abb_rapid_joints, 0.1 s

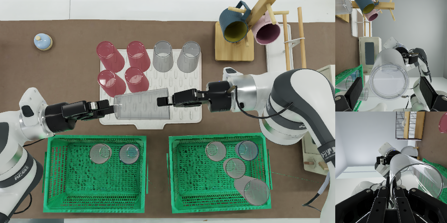R joints 18 8 -4 -112 92 100 -29, 535 -12 339, -8 99 -7, 0 -7 -100, 6. L joints -25 -4 14 -133 -102 104 41, 530 116 305, 21 -98 1, 0 1 100, 87. Camera 453 -16 879, 11 -2 -99, -1 -100 2
T_ROB_R: MoveAbsJ [17.7,8.1,-4.2,-111.8,91.8,99.5,-29.4], vmax, fine, tool0;
T_ROB_R: g_MoveTo 6.1;
T_ROB_L: MoveAbsJ [-24.7,-4.2,13.5,-133.2,-102.0,104.4,40.6], vmax, fine, tool0;
T_ROB_L: g_MoveTo 87.4;

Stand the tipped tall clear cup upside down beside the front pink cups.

T_ROB_R: MoveAbsJ [17.8,7.8,-4.3,-112.0,91.4,99.6,-29.3], vmax, fine, tool0;
T_ROB_R: g_MoveTo 0.3;
T_ROB_L: MoveAbsJ [-26.6,-2.6,11.1,-131.2,-104.6,108.3,40.8], vmax, fine, tool0;
T_ROB_L: g_MoveTo 87.6;
